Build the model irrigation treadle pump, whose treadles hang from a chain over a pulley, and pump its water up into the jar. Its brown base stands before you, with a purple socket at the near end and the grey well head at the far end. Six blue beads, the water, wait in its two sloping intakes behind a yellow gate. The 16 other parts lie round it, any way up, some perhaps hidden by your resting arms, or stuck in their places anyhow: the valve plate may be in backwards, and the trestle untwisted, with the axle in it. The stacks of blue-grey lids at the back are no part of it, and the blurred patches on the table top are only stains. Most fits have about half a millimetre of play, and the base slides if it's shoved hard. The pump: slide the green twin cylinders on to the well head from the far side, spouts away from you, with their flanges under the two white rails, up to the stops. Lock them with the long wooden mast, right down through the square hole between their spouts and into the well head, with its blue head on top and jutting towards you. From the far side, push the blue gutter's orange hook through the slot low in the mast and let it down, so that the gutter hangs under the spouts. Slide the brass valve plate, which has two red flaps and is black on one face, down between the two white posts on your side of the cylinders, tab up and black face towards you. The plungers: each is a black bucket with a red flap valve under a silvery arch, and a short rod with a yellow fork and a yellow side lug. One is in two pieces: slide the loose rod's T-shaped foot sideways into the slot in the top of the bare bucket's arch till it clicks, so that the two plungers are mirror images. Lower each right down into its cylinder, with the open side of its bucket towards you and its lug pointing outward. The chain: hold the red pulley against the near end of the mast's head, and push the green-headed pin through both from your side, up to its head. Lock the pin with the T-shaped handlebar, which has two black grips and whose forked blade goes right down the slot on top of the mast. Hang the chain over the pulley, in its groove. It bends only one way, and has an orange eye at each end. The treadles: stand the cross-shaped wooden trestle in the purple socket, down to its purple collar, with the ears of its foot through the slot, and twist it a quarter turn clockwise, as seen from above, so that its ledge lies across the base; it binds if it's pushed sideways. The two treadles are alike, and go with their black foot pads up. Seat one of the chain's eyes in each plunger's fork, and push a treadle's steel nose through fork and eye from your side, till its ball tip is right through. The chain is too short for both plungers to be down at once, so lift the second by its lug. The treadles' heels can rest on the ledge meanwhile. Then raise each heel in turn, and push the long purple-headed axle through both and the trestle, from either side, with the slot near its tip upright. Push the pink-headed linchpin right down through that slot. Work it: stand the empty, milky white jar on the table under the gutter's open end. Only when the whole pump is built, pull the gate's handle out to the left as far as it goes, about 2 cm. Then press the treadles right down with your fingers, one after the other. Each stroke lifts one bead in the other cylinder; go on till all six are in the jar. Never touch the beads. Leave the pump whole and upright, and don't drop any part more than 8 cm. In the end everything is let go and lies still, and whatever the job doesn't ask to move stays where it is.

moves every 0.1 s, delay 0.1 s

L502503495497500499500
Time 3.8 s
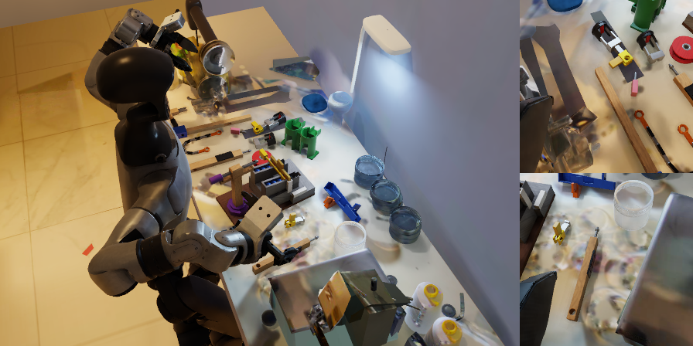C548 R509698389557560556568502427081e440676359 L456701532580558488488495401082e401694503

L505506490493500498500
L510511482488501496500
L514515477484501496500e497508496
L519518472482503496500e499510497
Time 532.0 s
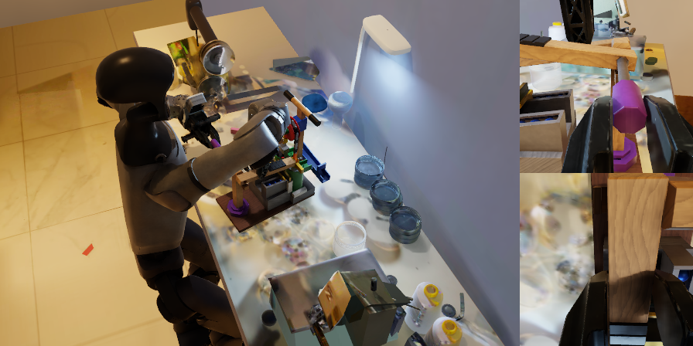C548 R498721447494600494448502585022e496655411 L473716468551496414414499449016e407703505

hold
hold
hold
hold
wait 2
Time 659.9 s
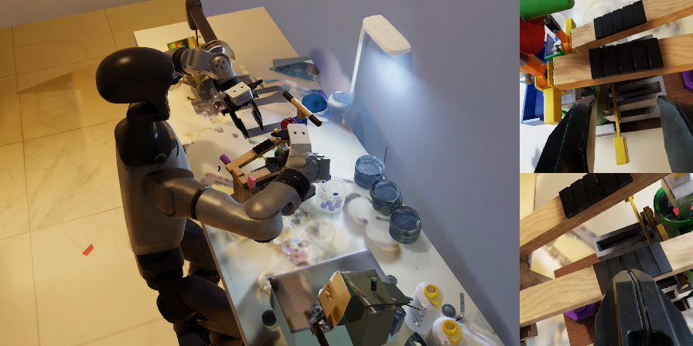C548 R510714450463566566593526526005e500676385 L496709470545568443412522458039e440691515

R511492483499500499540 L494491518501501496515
R510494484499499499529 L497491512501501496505
R509494484499499500515 L497494510
R511494483500500499505 L496497511
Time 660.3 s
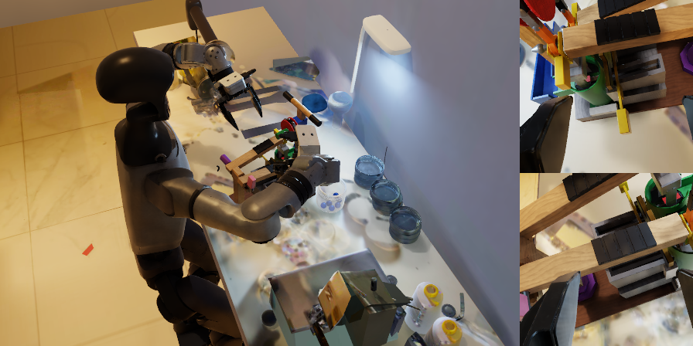C548 R514710445463566565593526526056e499675383 L493707477546567442412524458060e432689515

R509495485 L498496509
R506497490 L499497507
R505499491 L500498504
R505499492 L500500502
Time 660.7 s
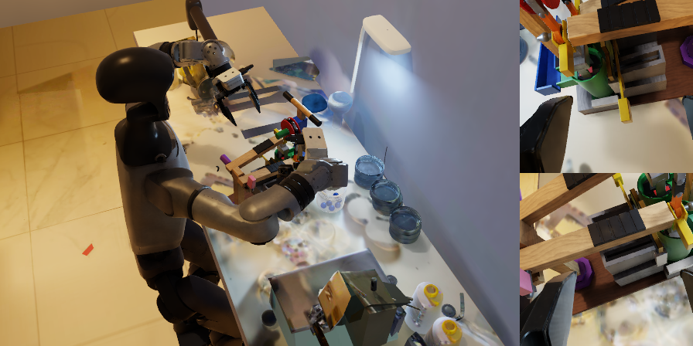C548 R517708441463566566593525527058e498674382 L492706479546567442412524458060e430689515

R505499492
R504499493
R504499493
R504499492
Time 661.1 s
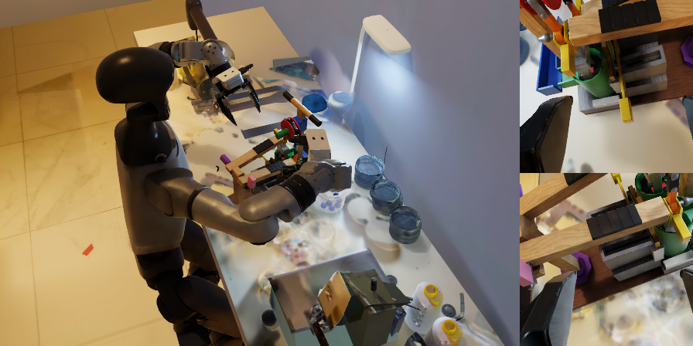C548 R518707439463566566593525527058e498674382 L492706479547567442413525458060e429689515

R504499492
R503500494
R502501496
R501501497
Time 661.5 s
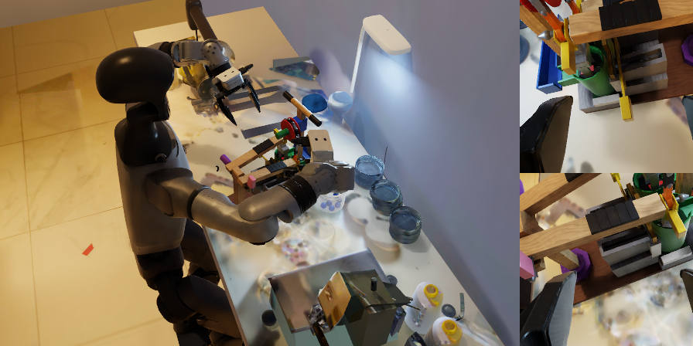C548 R519706437463566566593525527058e498674382 L492706480547567442413525458060e429689515

R500502498
R501502498
R501502498
R501502498
R500502498
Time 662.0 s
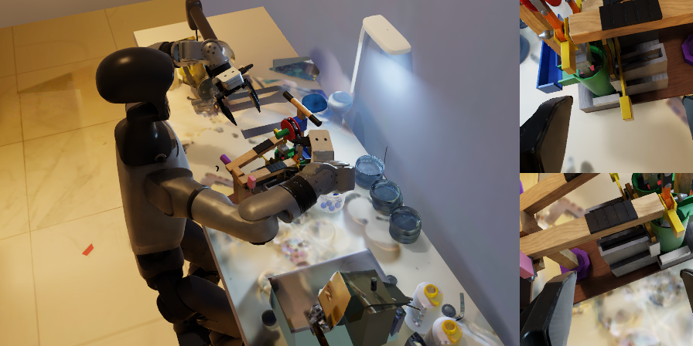C548 R519706437464566566593525526058e498674382 L492706480547567442413525458060e429689515

R500502498
R500502498
R500501499
R500501499
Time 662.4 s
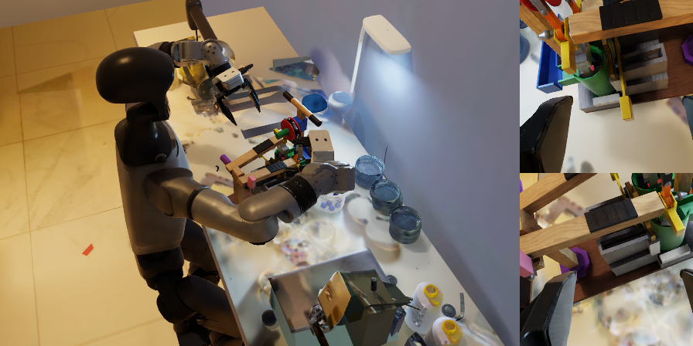C548 R519706437464566566593525526058e498674382 L492706480547567442413525458060e429689515

R500502498
R500502498
R500502499
R500502498
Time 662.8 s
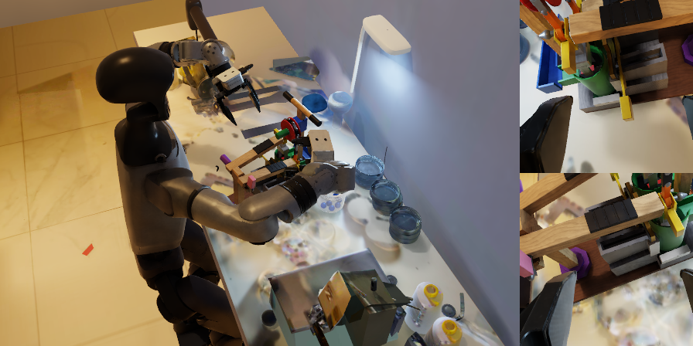C548 R519706437464566566593525526058e498674382 L492706480547567442413525458060e429689515

R500502498
R500502498
R500502499
R500502499
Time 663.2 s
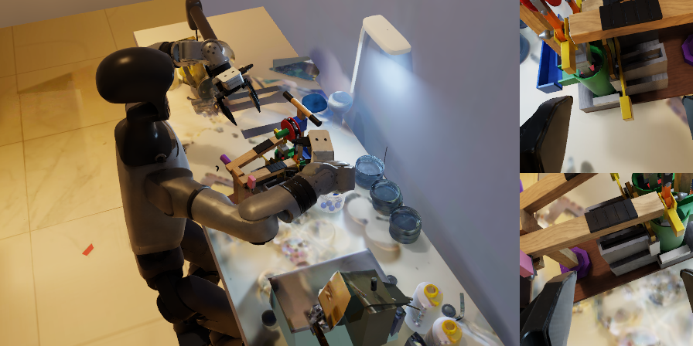C548 R519706437464566566593525526058e498674382 L492706480547567442413525458060e429689515

hold
hold
hold
hold
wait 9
done
